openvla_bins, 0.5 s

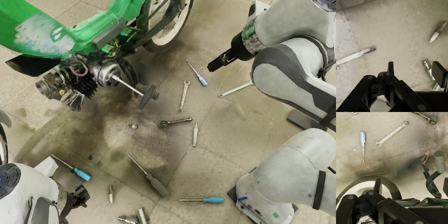R 165 -156 702, -30 13 95, -80 51 -32, 88. L -276 296 653, 0 53 85, 70 -60 38, 59. Camera 904, 0 -53 -85

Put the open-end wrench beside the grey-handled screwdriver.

129 127 130 127 131 129 255 128 128 128 128 128 128 170
